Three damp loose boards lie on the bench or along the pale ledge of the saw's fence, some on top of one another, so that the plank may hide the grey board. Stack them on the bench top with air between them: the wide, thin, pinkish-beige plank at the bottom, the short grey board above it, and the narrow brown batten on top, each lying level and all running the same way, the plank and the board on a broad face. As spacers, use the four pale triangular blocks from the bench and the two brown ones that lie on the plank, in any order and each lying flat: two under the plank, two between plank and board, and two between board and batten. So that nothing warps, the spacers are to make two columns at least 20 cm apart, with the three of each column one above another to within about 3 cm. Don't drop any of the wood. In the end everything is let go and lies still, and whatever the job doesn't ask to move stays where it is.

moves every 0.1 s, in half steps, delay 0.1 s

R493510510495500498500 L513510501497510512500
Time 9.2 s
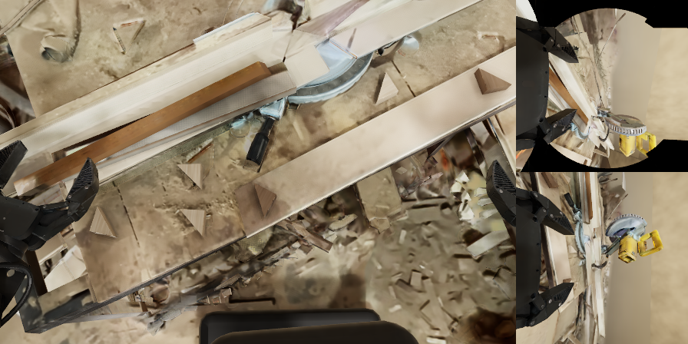C573 R585649306475527593596499526108e582667176 L419648310525525594596501473108e416663177

R486522522488498497500 L525520502492520523500
R476522531489496495500 L531526503489526526494
R477522533489496495500e557494545 L531526505491526526494
R476526531486496496494e559492550 L531526505490524528491
R480528531485496494494 L531528503490524528494e426444520
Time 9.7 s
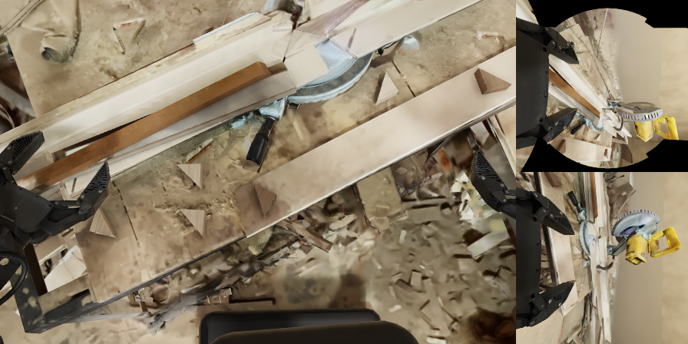C573 R582655312475538589596499527108e590668185 L425652311535536586588518456104e403656179

R477524532487496494493 L531526503491526526494e428440525
R475522533486498496495 L530528502488526527500
R477522533486498496495e533496574 L530526502490524528494
R476518535489496495500e535490570 L529526504490524528495
R484526532487496494500 L530528502491526526494
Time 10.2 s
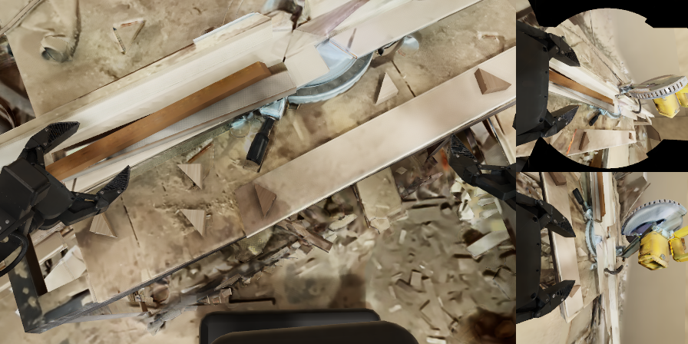C573 R577663319476550583596499528099e598667202 L433658312542553574570533436096e386642187

R475524533486496496500 L529526504491526526500
R476524535486498496500 L530526502491524526494
R476520535486496496500e533472563 L529526504490524528495
R481526533485496495494e539466556 L531526503490524528494
R485526535487498494494 L531526505490526528500
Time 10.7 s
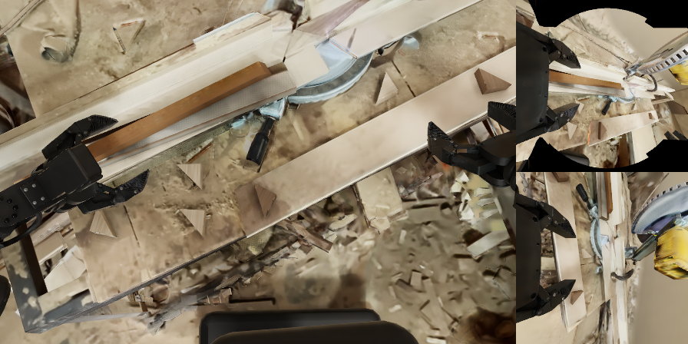C573 R572670327477562575595499531097e603664218 L441665313542569559545541420088e376627203

R479526532487498494493 L529528504491526526494
R476526531485496495500e516470557 L526528505492524527500
R479526532485498495500e516468557 L524530504492524529494
R483526534487498494500 L523528503490526528500
R477528532486496496495 L518528504490526528494
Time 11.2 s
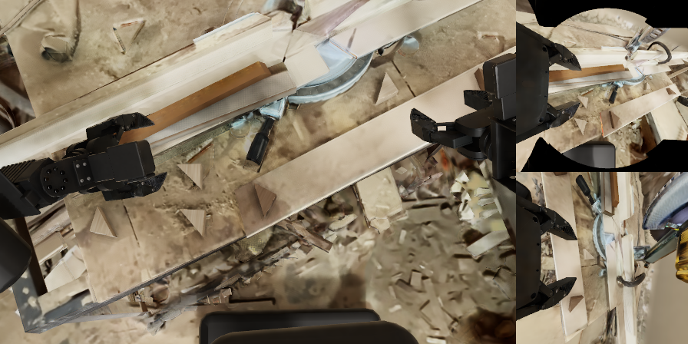C573 R567677335479572566595498532090e607658232 L448671314535583544515541410081e373604225

R480526531485498495495 L516532503492524529500
R477526532485498495494e504464554 L516532503492524529494
R479526532487498494500e505460553 L519530502491524526500
R484526532485498494500 L516530503491524526494
R478526530485496495500 L514530502490526528500
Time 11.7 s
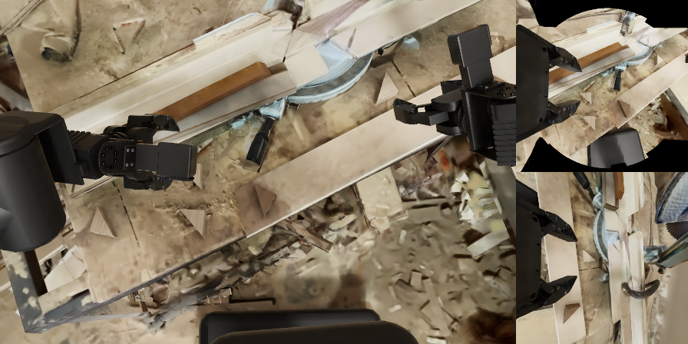C573 R563685342481581556594499534084e606651246 L453679315521593530486534407073e382584246

R477524533486496496495e487466553 L513530501490526528494
R477526532487498494495e491460551 L512530503491524526500e558478563
R484526532486498492494 L508532501491524526494
R481524529487498494500 L508530501491524525500
R483512519492498499500 L506520501495516515500
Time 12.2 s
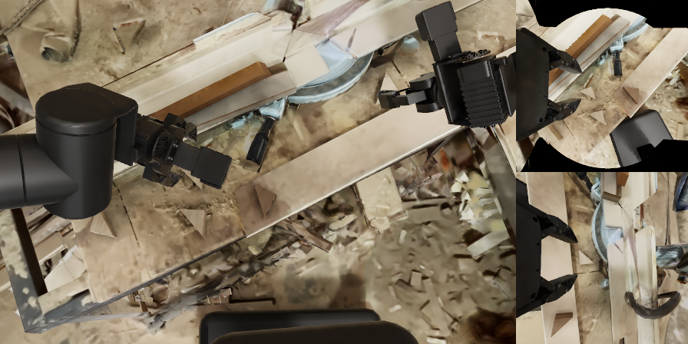C573 R558692350484588545593499536078e602644258 L456686315504598519459519411066e397576262

R486510516492498499500e499466526 L502518501496512514500
R491514516493500497500e501458527 L500518500495512515500
R496512518493500495500 L500516500495512515500
R494510513495498498500 L500514500495510511500
R494504508 L500510500498506505500
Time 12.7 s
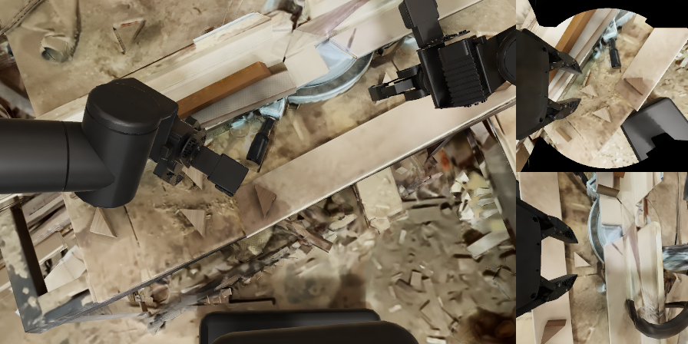C573 R555696354485591539593500536077e599637265 L456690315493599516447509416064e406574269

R496504505496500498500e506472511 L500510500497506507494
R495508507e504466515 L500512500497510512494
R503506512498500495500 L500514500497512512495
R499508508495498496500 L498516499495510511500
R493506506 L498512499496508509500
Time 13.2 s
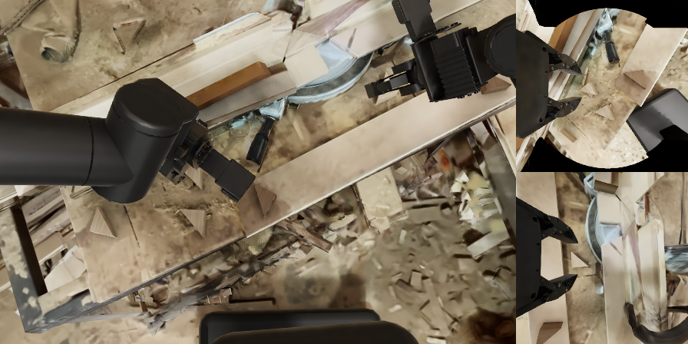C573 R554697355486592536593500537077e598632268 L457693315486598514440503420059e412573272

R497502503e501482507 L500506500498504505500
Re507484503
R505500502
hold
hold
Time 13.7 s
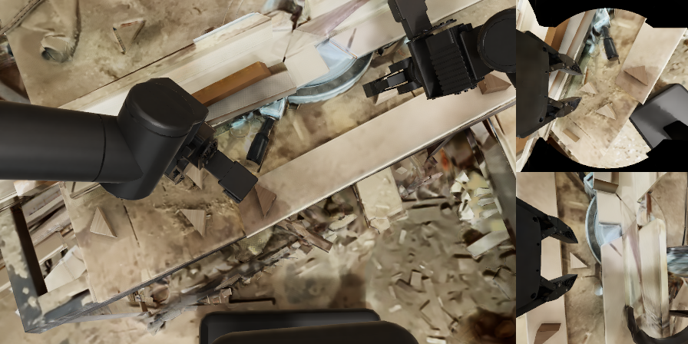C573 R553698356487593535593499537077e598630270 L457694315483598513438500421059e414574274

hold
hold
R502518496500496500495 L497526501496508494500
R506538492500492500495 L496552500491516490500
R509550489498492499500 L487564499489514491500
R507550488498492499500 L489564500491512491500
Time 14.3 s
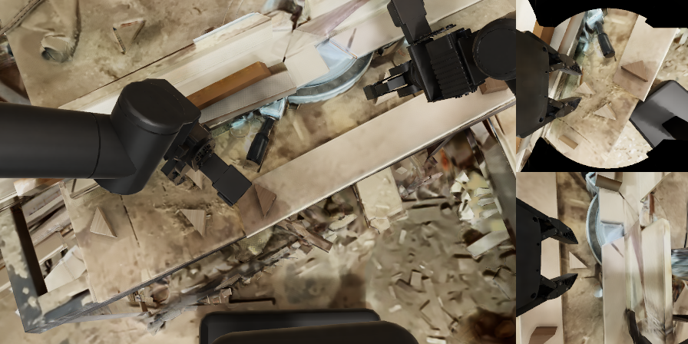C573 R554702356485593535591500541074e599631269 L457700315489599510432500427059e413577274

R503542493e509500495 L493554501496506494500
R503540493 L495548498
R504522495499500497460 L498526499500500500460
R504508500501500498460 L498510499499500502460
R503504499500500500466 L499500502500500500465
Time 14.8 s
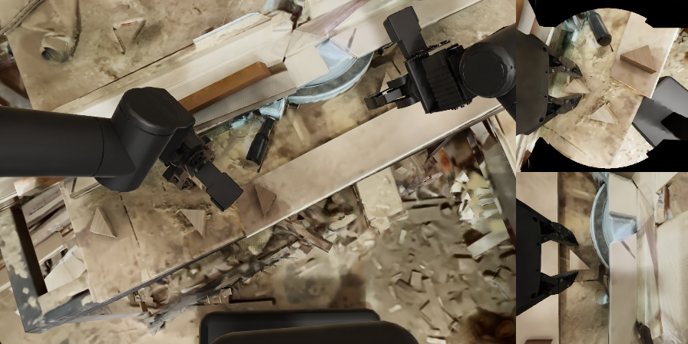C573 R554710355484593534590500543057e600631268 L456711315492599507429500430042e412584277

R502504496498500499482 L499500502500500500481
R502504496498500499482 L499500502500500500481
R502504496498500499482 L499500502500500500481
R502498496 L500492500
R501492498 L500484500
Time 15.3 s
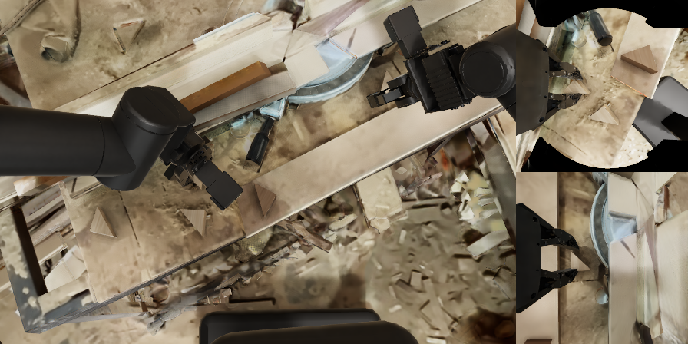C573 R554710355484593534590500543049e600631268 L456711315492599507429499430035e412583277

R500480500 L500472500
R499470502 L500464500
R499458506 L502452501
R499452506 L504446502
R499466506e510478502 L503464503
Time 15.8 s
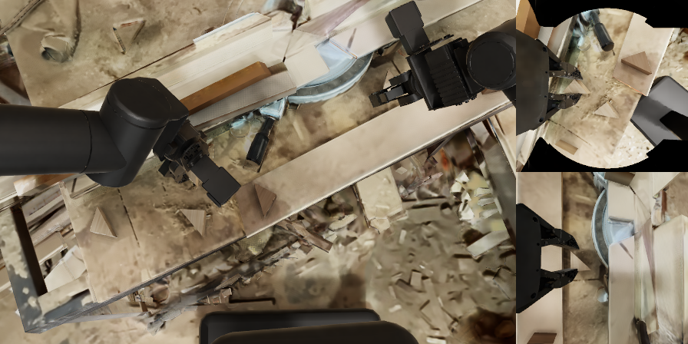C573 R555705354485593532590500543049e600630269 L455703315492599507429499429035e411579274

R499482508e508484501 L503486503
R505494504
R500496504
R501496503
R498496504
R499496502
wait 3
R488496477502486501490 L520492494500504500490
R478496455502472501490 L542484488500508500490
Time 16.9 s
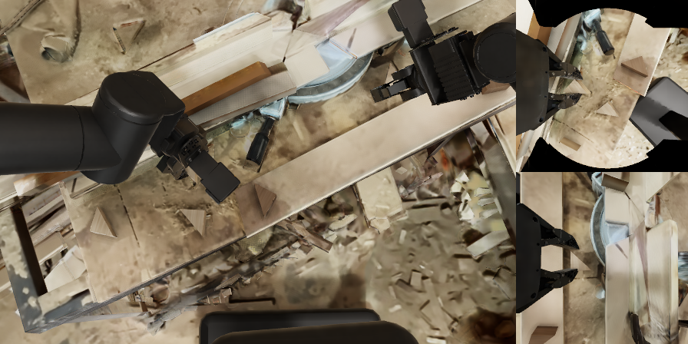C573 R554701354483593533590500545049e602627268 L456699315492599507429499430035e411577273

R474500440501466498490 L558478488502512501490
R474502434499464497490 L558478486502512501490
R474500434498468499490 L558478486500512500490
R477498438499472497490 L558478486500512500490
R475498439499474497490 L559478489502512501490
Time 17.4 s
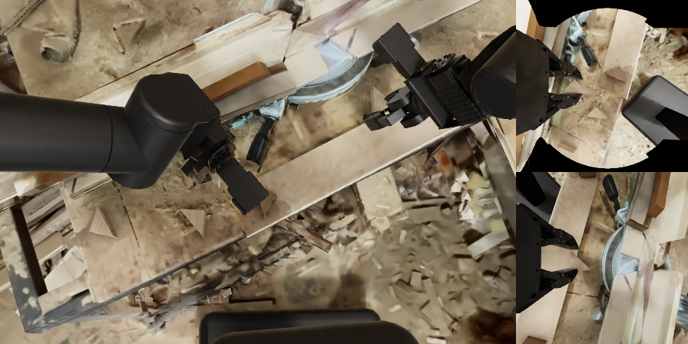C573 R547700340475593528574500568049e609625263 L470694312493599508423499436035e417574275

R472500435498472499490 L558478486502512501490
R475504439500468500490e522478484 L558478486500512500490
R476504441500466500490e522476486 L558478486500512500490
R484508452499466497490 L559478489501512498490
R486510461501464498490 L559478489501512498490
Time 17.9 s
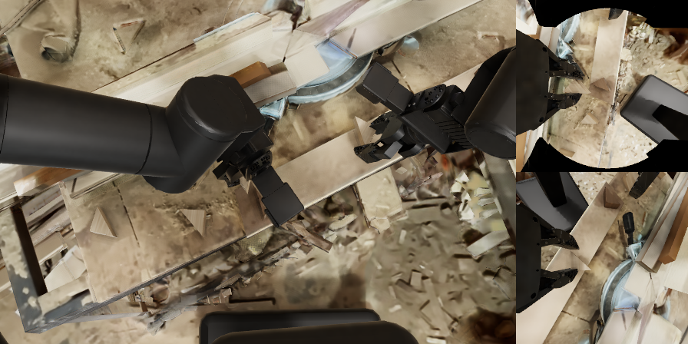C573 R540700325468593520552500585049e614621259 L484689308494599508417499445035e425572277

R492514474501468498490 L535486496502508501490
R496516483498474499490 L513496499e499512506
R501522492498486499490 Le489516506
R503530497
R503522497498500499525
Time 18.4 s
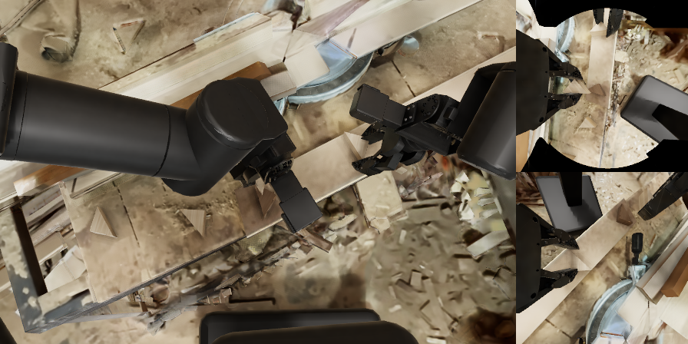C573 R538703321465593513533499594049e615619258 L490686307494599509414499449035e428572278

R502512495498500499525
R501504498500500500521
R501504498500500500508
R501504498
R502504496
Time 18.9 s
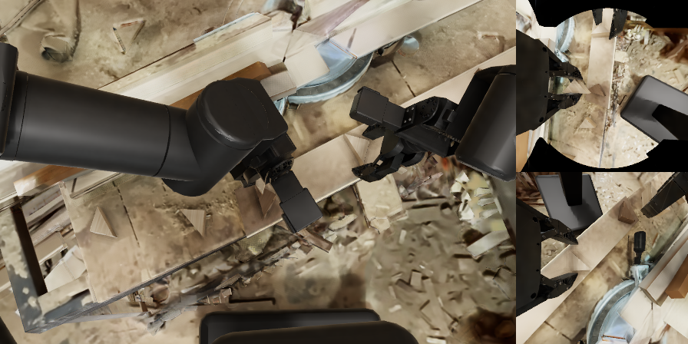C573 R538705321465593513533499594072e615619258 L491686307494599509414499449035e428572278

R501504498
hold
R500484500499498497500
R500464500499496497500
R498466504502484495506
R500480504503474488506
R505494502502470486510
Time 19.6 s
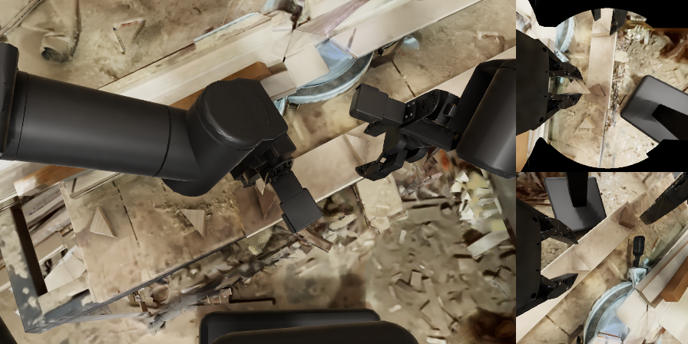C573 R539701321468594510526498597075e615617260 L490687307494599509414499449035e428573279

R506496507503466484507 Le490510502
R515500511501468483510 Le490512502
R518502514501468483507e486486516
R529504519501468483510e491490511
R529508517501468483507
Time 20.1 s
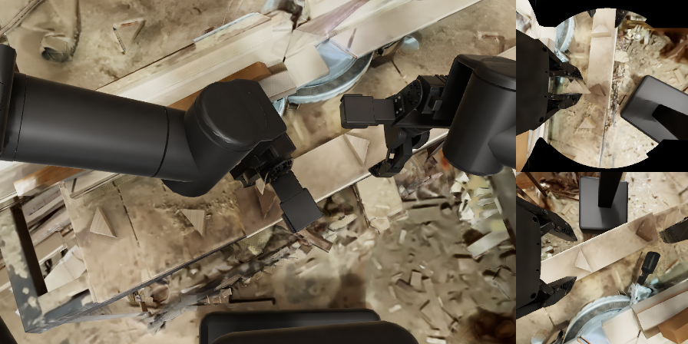C573 R542701322480598503496496600088e612612264 L490687307494599509414499449035e427574279

R538510523501468483510
R541512527501468483507
R529508519502484490505
R521506516501488492508
R523506517501484492506
